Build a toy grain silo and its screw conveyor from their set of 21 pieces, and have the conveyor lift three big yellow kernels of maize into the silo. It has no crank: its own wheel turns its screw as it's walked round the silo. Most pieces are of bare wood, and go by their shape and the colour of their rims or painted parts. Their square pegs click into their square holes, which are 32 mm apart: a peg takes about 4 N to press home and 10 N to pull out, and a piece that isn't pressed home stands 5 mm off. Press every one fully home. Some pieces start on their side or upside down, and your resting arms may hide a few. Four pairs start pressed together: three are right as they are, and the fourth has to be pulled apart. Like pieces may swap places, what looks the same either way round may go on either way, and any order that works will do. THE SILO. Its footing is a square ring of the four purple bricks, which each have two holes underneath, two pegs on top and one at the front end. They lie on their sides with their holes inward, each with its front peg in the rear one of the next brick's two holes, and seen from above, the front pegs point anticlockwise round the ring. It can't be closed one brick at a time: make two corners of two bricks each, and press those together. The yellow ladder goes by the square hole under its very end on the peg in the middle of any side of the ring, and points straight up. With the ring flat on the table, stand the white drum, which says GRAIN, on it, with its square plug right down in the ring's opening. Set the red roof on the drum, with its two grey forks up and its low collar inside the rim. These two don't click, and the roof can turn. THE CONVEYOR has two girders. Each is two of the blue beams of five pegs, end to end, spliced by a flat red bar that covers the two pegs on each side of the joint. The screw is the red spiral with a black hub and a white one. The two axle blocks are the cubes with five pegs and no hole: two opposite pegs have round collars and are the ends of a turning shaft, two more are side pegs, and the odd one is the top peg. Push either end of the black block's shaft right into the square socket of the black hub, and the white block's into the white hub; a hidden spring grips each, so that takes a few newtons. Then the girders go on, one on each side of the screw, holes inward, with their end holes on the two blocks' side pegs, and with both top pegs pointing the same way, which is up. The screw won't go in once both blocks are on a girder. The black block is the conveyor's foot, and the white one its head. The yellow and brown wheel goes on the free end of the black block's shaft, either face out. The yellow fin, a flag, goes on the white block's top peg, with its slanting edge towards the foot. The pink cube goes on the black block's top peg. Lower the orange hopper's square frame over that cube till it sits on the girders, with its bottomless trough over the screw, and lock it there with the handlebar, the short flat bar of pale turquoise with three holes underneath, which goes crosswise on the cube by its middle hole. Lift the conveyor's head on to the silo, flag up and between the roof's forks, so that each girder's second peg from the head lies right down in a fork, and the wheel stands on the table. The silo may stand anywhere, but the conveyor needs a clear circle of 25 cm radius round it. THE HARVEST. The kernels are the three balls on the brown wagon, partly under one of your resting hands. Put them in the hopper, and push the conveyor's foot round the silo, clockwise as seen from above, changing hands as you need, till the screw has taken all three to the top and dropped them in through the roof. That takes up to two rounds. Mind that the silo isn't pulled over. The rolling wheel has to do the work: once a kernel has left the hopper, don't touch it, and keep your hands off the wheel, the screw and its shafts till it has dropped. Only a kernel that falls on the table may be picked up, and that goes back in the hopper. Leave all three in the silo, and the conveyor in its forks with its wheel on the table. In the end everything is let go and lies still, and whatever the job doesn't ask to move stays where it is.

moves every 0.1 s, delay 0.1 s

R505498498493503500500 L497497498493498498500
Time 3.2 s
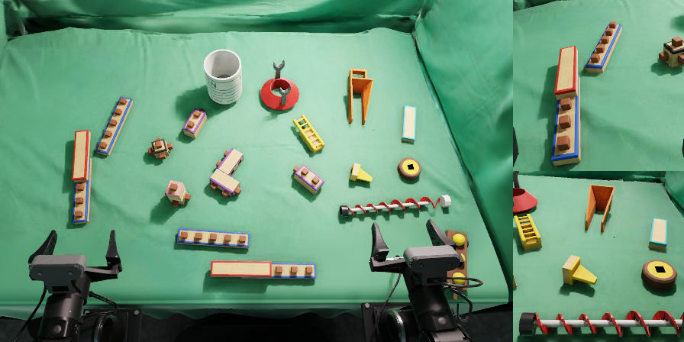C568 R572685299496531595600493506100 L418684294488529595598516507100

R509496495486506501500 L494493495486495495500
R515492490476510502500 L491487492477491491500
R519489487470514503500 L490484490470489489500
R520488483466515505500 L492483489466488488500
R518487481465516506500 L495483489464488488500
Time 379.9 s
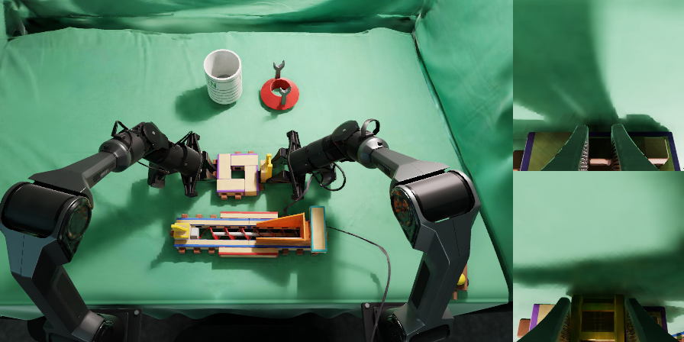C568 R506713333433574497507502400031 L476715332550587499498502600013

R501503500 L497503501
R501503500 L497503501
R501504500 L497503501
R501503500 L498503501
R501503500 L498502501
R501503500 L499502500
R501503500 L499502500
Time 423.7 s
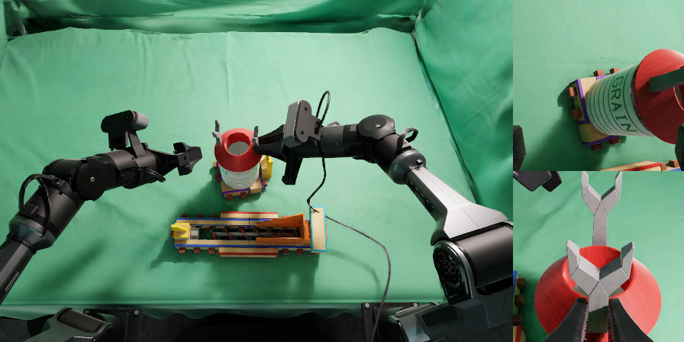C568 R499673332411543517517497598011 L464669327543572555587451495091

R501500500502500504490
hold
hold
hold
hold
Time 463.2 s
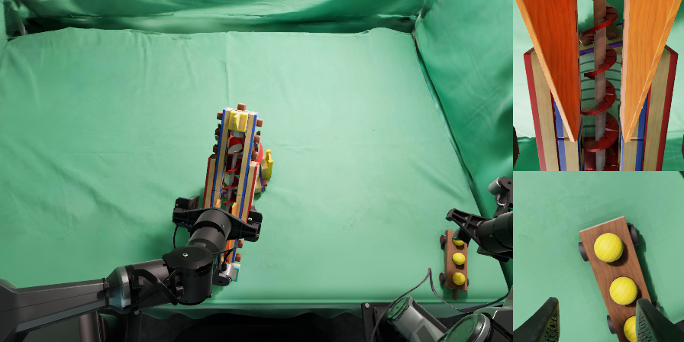C568 R608695286504600508585501447044 L487679303516577562402503521099

R498514461492515502500
R497510471494510502500
R497506482496505501500
R497504489497502501500
R496502493
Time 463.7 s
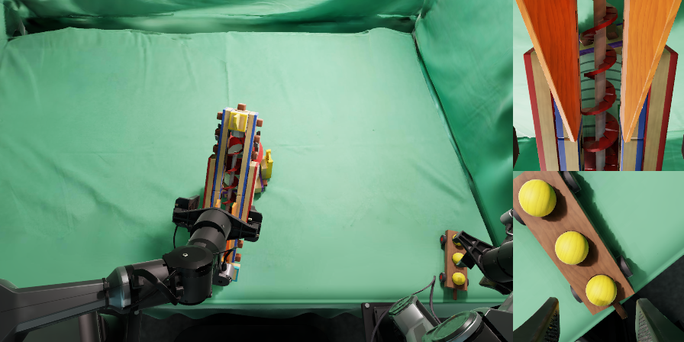C568 R608699275503600501574499433044 L487679303516577562402503521099

R496502494
R497502494
R497502494
R497502495
R498501497
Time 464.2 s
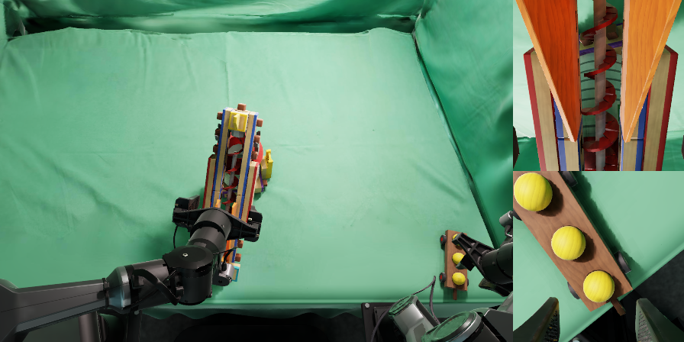C568 R608699273502600500574498433044 L487679303516577562402503521099

hold
hold
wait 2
R501512500
R502524500
R502529501
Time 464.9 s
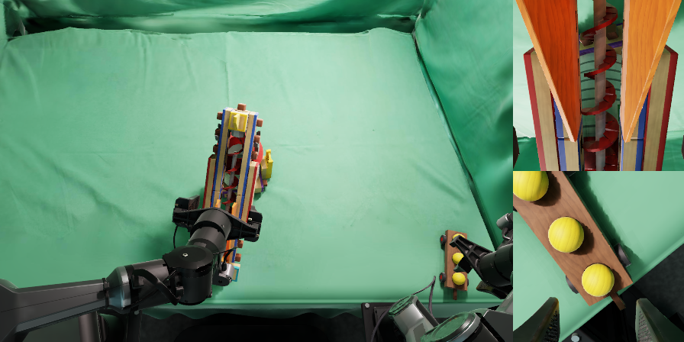C568 R606702272501600498574498433044 L487679303516577562402503521099

R505527502
R505517502
R505508502
R504503502
R503502502
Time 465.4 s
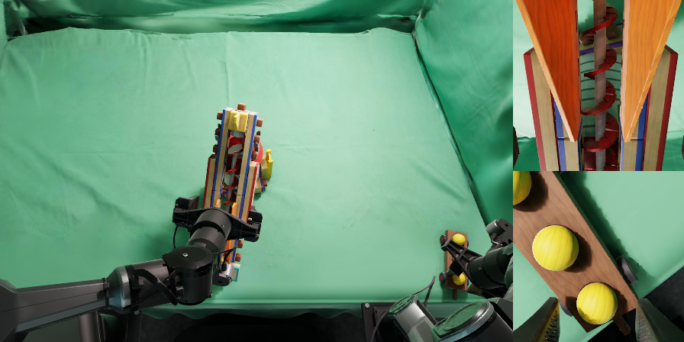C568 R607708272501600498574498432044 L487679303516577562402503521099

R503502502
R503502502
R503502501
R502501501
hold
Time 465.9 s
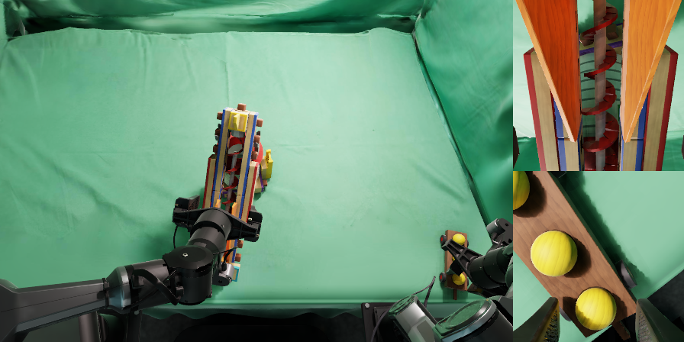C568 R608709272502600498574498432044 L487679303516577562402503521099

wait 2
R500489500
R500479500
R500473501
R499473500
R498482500
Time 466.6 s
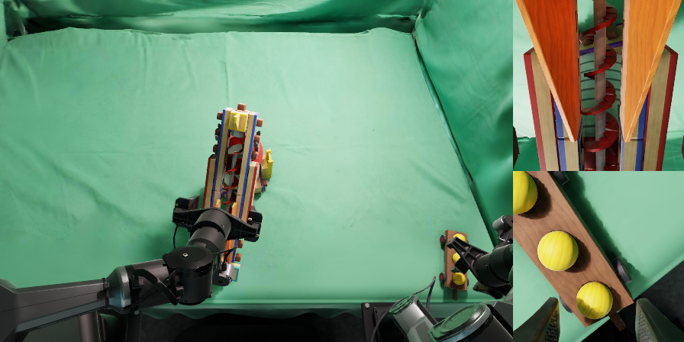C568 R608704273502600499574497433044 L487679303516577562402503521099

R498489500
R499494500
R499495500
R500495501
R500495501
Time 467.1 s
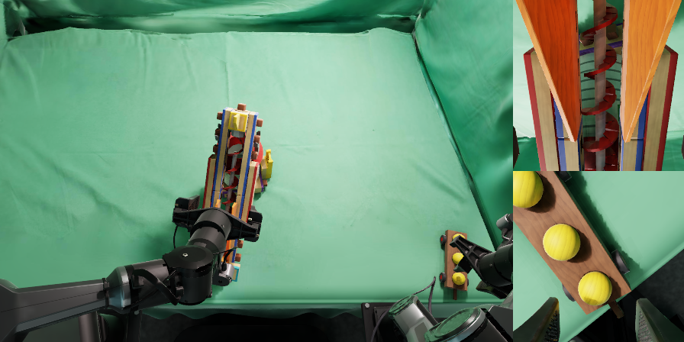C568 R608701273502600498574498433044 L487679303516577562402503521099

R500496501
R499498500
hold
hold
R500495500
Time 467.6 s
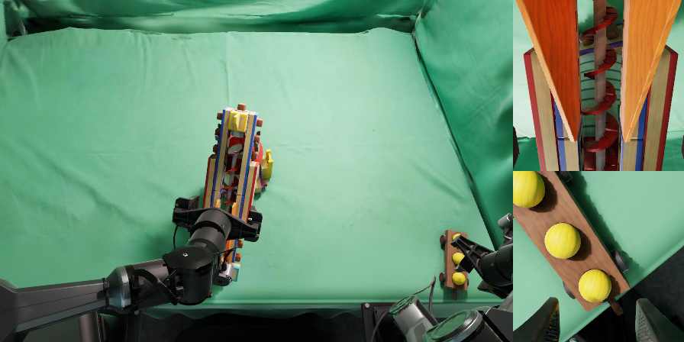C568 R608700273502600499574497433044 L487679303516577562402503521099

R500490500
R500491500
R500495500
hold
hold
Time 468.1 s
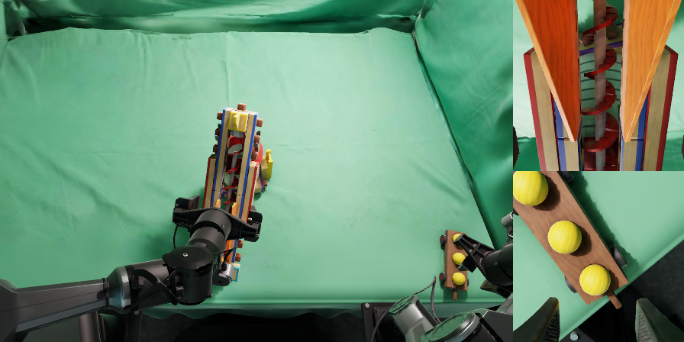C568 R608698273502600499574498433044 L487679303516577562402503521099

hold
R500514501
R501527501
R500534501
R501533501
R500522501
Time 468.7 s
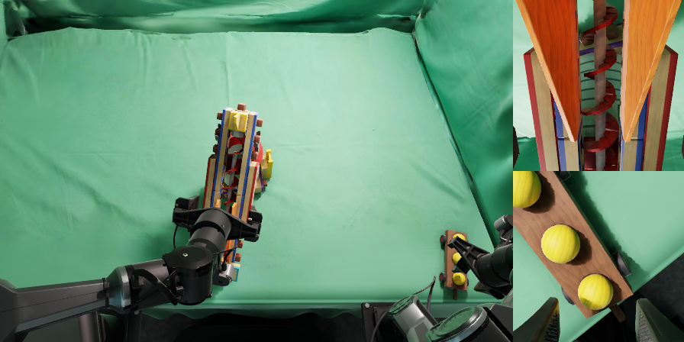C568 R608705273502600498574498433044 L487679303516577562402503521099

R500513500
R499507499
R499505499
R498505499
R498505499
R499504499
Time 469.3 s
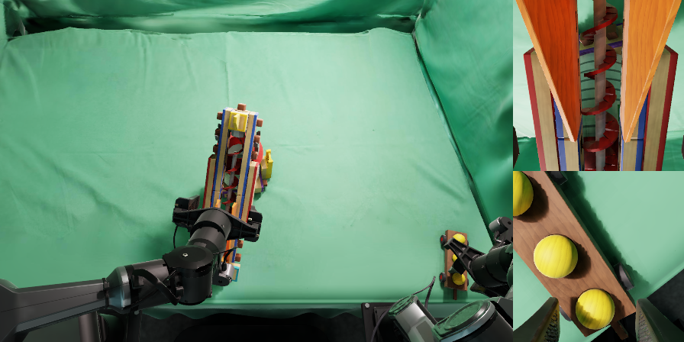C568 R608708273502600498574497433044 L487679303516577562402503521099

R499503499
hold
hold
hold
R500489500
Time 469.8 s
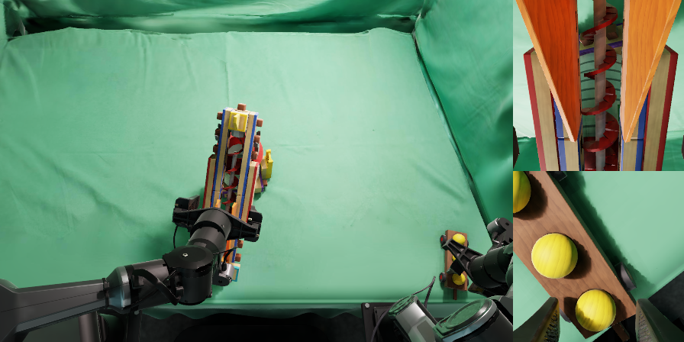C568 R608709273502600498574498433044 L487679303516577562402503521099

R500479501
R501473501
R500472500
R499481500
R499489500
R500493500
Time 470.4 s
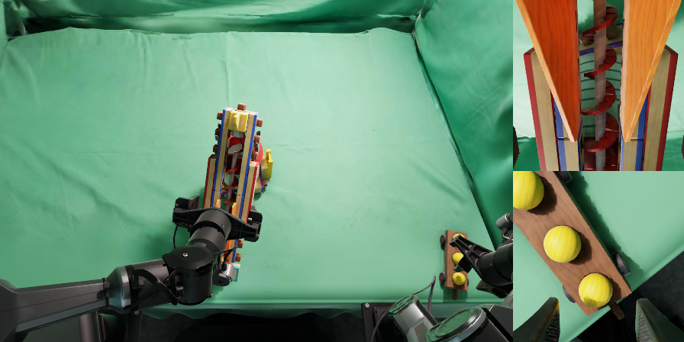C568 R608702273502600498574498433044 L487679303516577562402503521099

R501494501
R501494501
R501494501
R501496501
R500497500
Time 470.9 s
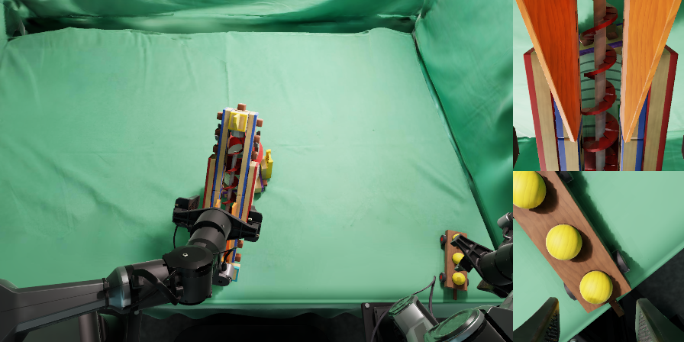C568 R608701273502600498574498433044 L487679303516577562402503521099

hold
hold
hold
hold
R500495500
R500490500
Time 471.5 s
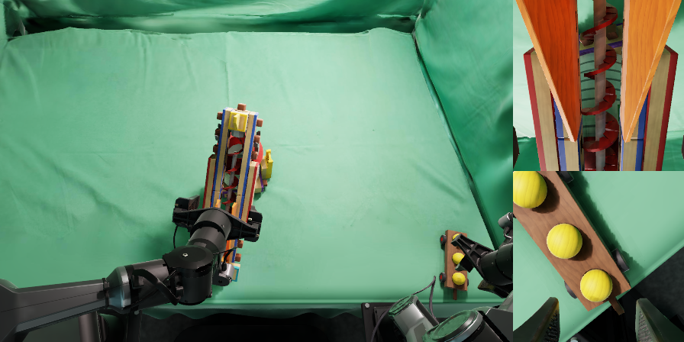C568 R608700273502600499574497433044 L487679303516577562402503521099

R500492500
R500496500
hold
hold
hold
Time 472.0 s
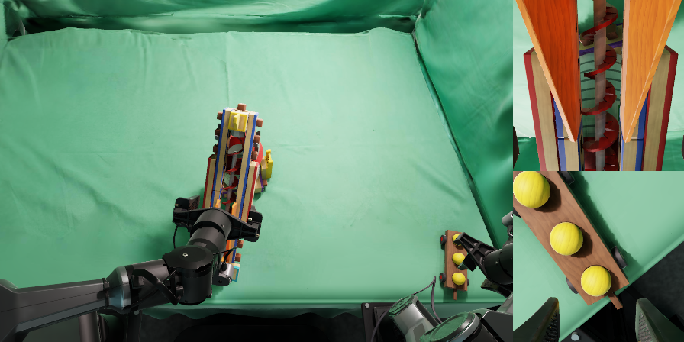C568 R608697273502600499574497433044 L487679303516577562402503521099

R500514500
R500528500
R499535499
R500534500
R501522500
R501513500
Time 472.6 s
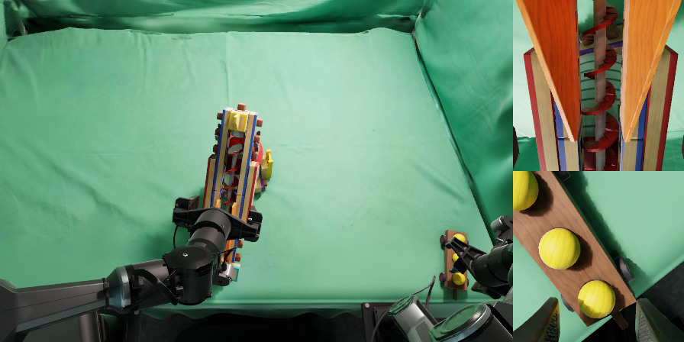C568 R608706273502600498574498432044 L487679303516577562402503521099

R500507499
R499505499
R498505498
R498505499
R498504499
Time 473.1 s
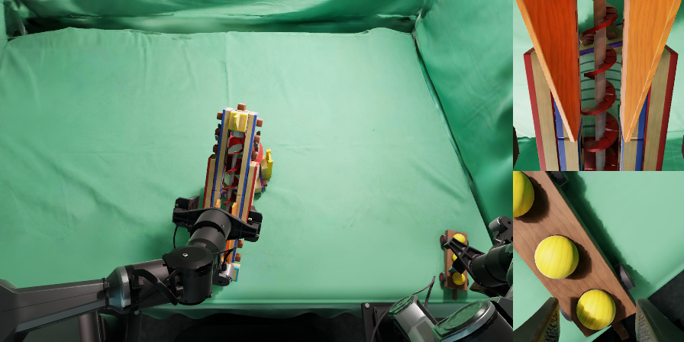C568 R608708273502600499574497432044 L487679303516577562402503521099

R499503499
hold
hold
hold
hold
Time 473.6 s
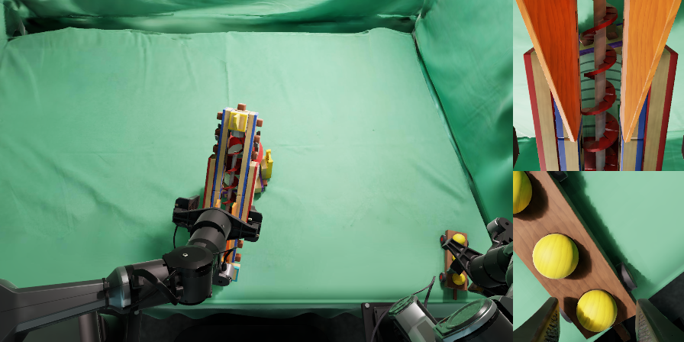C568 R608709273502600498574498432044 L487679303516577562402503521099

R500489500
R500479500
R501473501
R500472501
R500481500
R499488500
R500493500
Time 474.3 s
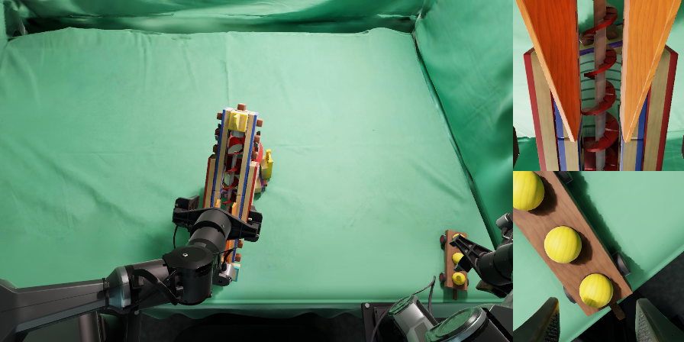C568 R608702273502600498574498433044 L487679303516577562402503521099

R500494501
R501494501
R501494501
R501496501
R500497501
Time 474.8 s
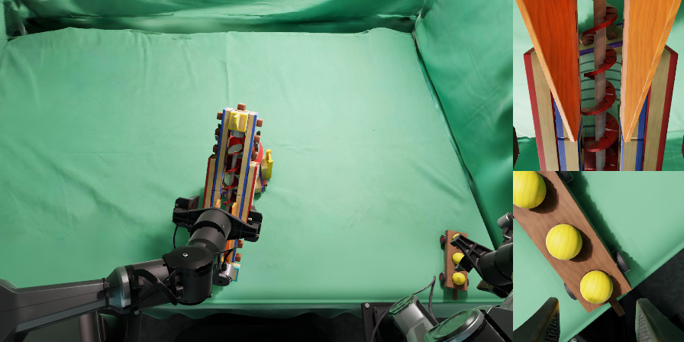C568 R608700273502600498574498433044 L487679303516577562402503521099

hold
hold
hold
R500495500
R500490500
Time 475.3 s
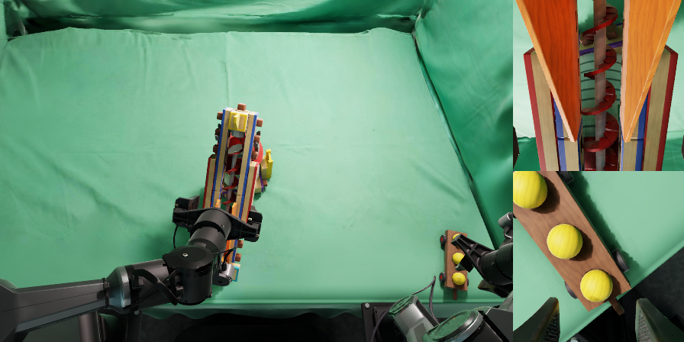C568 R608700273502600499574497433044 L487679303516577562402503521099

R500492500
R500496500
hold
hold
hold
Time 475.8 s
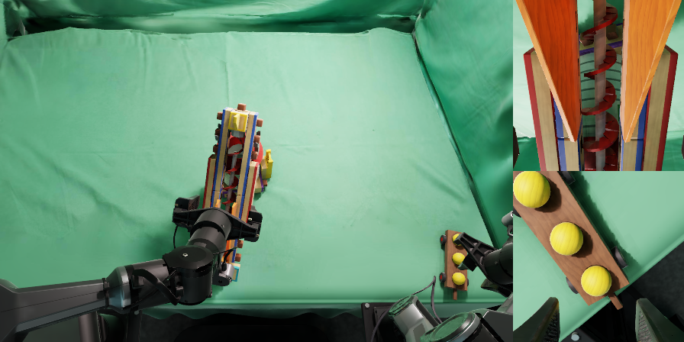C568 R608697273502600499574497433044 L487679303516577562402503521099

R500514500
R500528500
R499535499
R500534499
R501522500
R501512500
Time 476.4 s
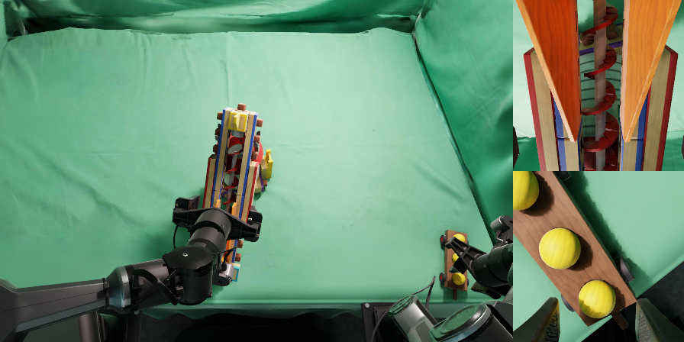C568 R608706273502600498574498433044 L487679303516577562402503521099

R500507500
R499506499
R498506499
R498505498
R499504499
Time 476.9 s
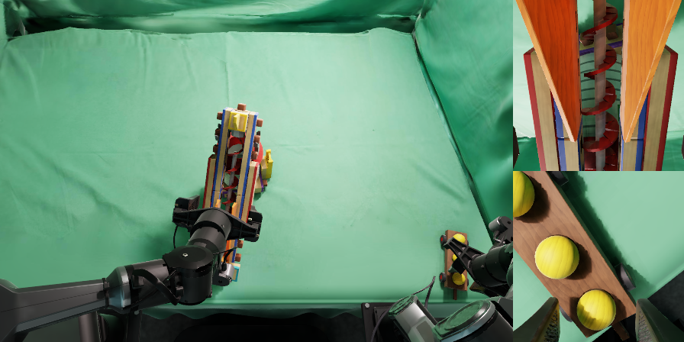C568 R608708273502600498574497433044 L487679303516577562402503521099

R499502499
hold
hold
R500490500
R500479500
R500473501
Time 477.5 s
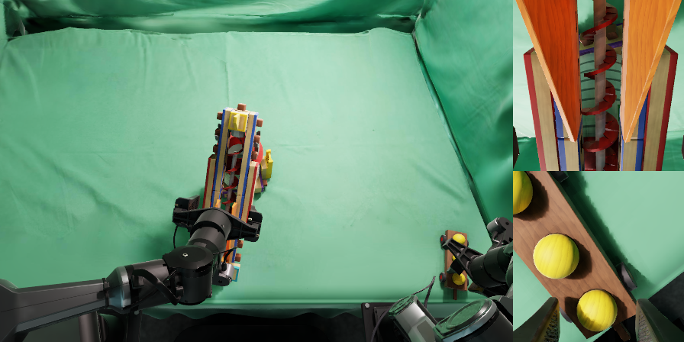C568 R608707273502600498574497433044 L487679303516577562402503521099

R500472500
R500481500
R500488500
R500493500
R500494501
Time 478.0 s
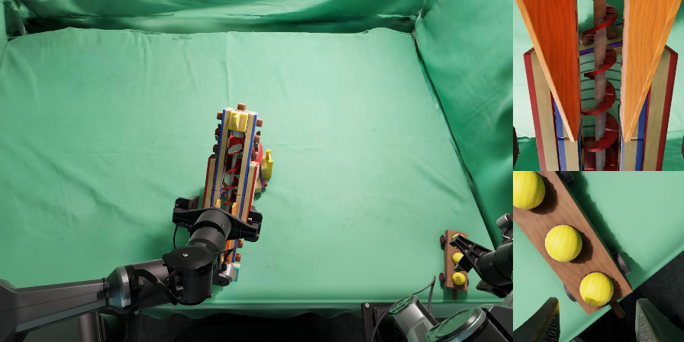C568 R608701273501600498574498433044 L487679303516577562402503521099

R500494501
R501494501
R501496501
R500498501
hold
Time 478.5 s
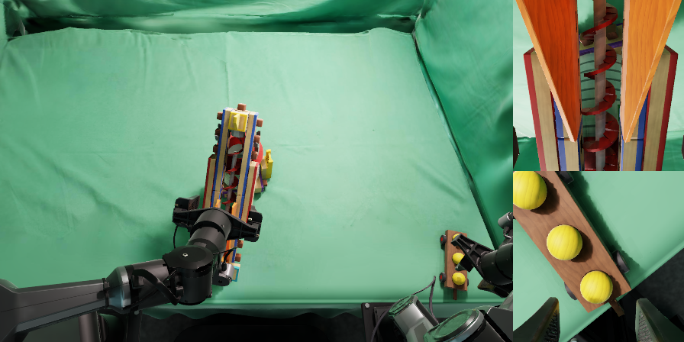C568 R608700273502600499574497433044 L487679303516577562402503521099

hold
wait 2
R498514499
R497529498501501500500
R497535498
R499535500
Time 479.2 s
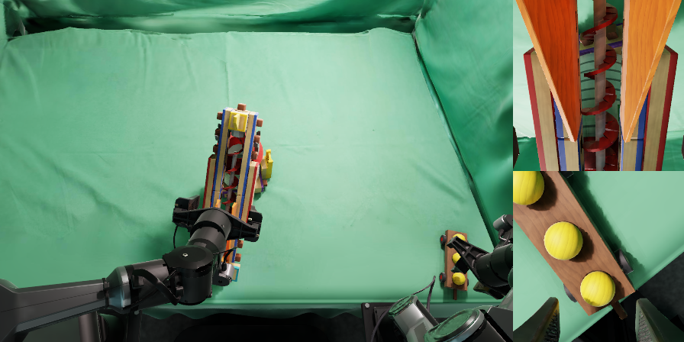C568 R607704272502600498574498433044 L487679303516577562402503521099

R500522501
R500513500
R499507500
R498506499
R497506499
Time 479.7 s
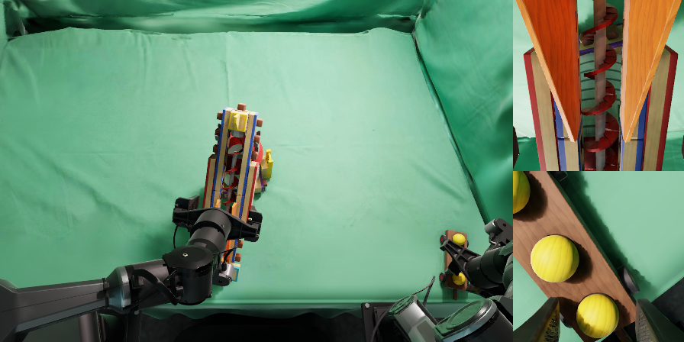C568 R608710273503600499574497433044 L487679303516577562402503521099

R497505499
R498504499
R499502500
hold
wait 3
R500501500500500500460
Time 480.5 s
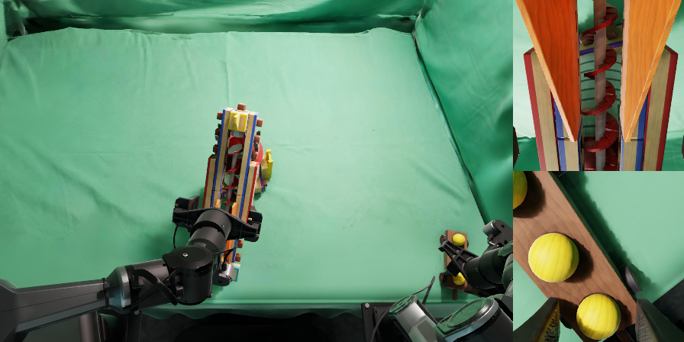C568 R607711272502600499573498432044 L487679303516577562402503521099

R500501500500500500460
R500501499500499500473
R499501498499499500478
R499501498499499500478
R499501499499500500478
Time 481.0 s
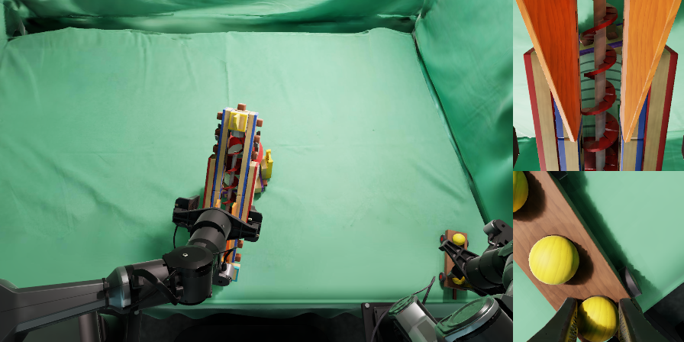C568 R607711273502600500573498432023 L487679303516577562402503521099

R499485499 L495496505498494495500
R499470500 L490492509497488490500
R506454520502491494490 L482487514495479483500
R513443539505482488490 L475484518494472478500
R510444557507474484490 L471483519493468475500
R504447566507471483490 L469484519493467475500
